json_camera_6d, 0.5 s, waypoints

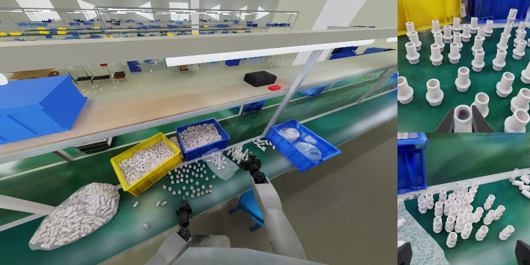R 373 204 848, 10 -34 94, 99 -9 -13, 89. L -107 481 808, -12 -50 86, 99 -13 6, 15. Base. Camera 980, 1 -69 -72
{"right": {"position": [0.373, 0.204, 0.848], "rotation": [-0.130, -0.937, -0.325, 0.987, -0.091, -0.134], "gripper": 0.089}, "left": {"position": [-0.107, 0.481, 0.808], "rotation": [-0.081, -0.857, -0.509, 0.989, -0.131, 0.063], "gripper": 0.015}, "base": [0.000, 0.000, 0.000]}

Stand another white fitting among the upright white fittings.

{"right": {"position": [0.373, 0.204, 0.848], "rotation": [-0.129, -0.938, -0.323, 0.987, -0.090, -0.133], "gripper": 0.089}, "left": {"position": [-0.112, 0.490, 0.825], "rotation": [-0.012, -0.823, -0.568, 0.993, -0.075, 0.088], "gripper": 0.000}, "base": [0.000, 0.000, 0.000]}
